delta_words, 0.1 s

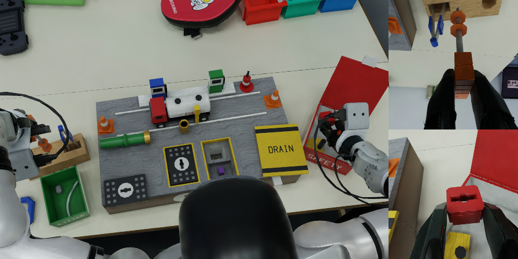R 316 761 426, -18 51 84, 98 13 13, 32. L -322 639 340, -10 89 45, -97 2 -25, 13. Camera 849, 0 88 47, 100 0 0

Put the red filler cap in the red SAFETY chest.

R right 16 down 9 away 5 tipnear 4 cw 11 close 10 L left 18 down 6 away 4 ccw 1 tipleft 1 close 13
